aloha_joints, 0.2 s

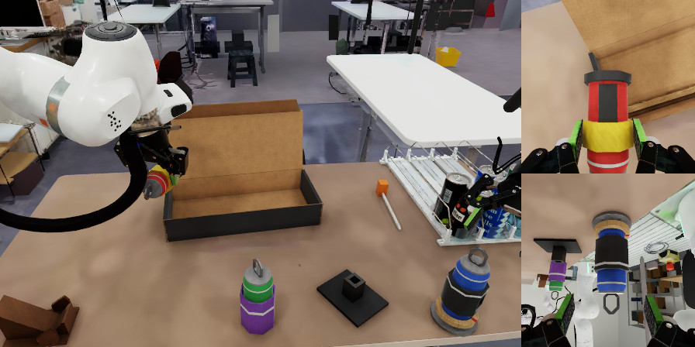R joints -22 -13 2 -140 29 82 28, 288 -374 147, -43 66 -62, -84 -54 1, 84. L joints -18 -8 -5 -135 13 146 -18, 530 212 153, 37 0 -93, -22 -97 -8, 58. Camera -149 53 564, 85 -7 -52, -8 -100 0
[-0.309, -0.143, -0.081, -2.359, 0.223, 2.557, -0.316, 0.69, -0.386, -0.222, 0.037, -2.445, 0.512, 1.434, 0.496, 1.00]

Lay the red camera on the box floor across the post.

[-0.290, -0.068, -0.114, -2.313, 0.320, 2.613, -0.509, 0.68, -0.386, -0.222, 0.037, -2.445, 0.512, 1.434, 0.496, 0.99]
